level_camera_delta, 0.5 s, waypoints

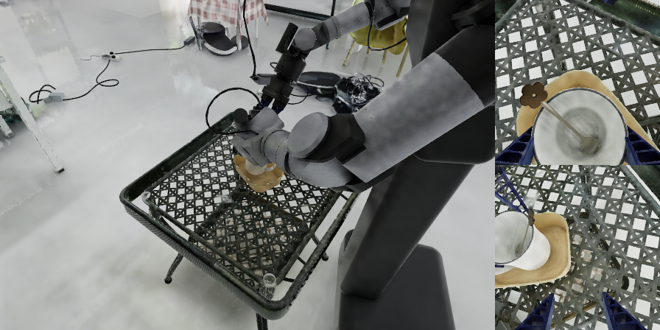R 51 603 862, -50 75 -43, -48 17 86, 46. L 27 645 738, 3 73 68, 100 1 -5, 75. Camera 734, 0 69 72, 100 0 0

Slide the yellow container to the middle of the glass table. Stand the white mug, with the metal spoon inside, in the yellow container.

R501500500500500500501 L501512500500500500475
